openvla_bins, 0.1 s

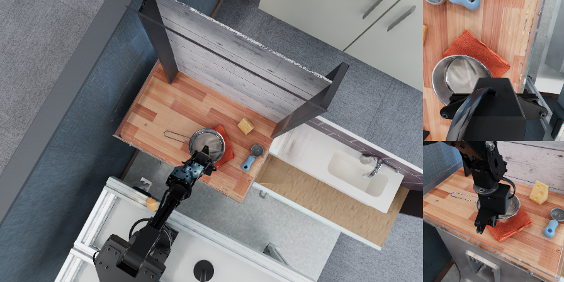R -29 58 856, 3 -2 100, -37 93 3, 6. Camera 902, 0 -9 -100

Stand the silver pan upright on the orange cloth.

128 128 130 128 129 133 0
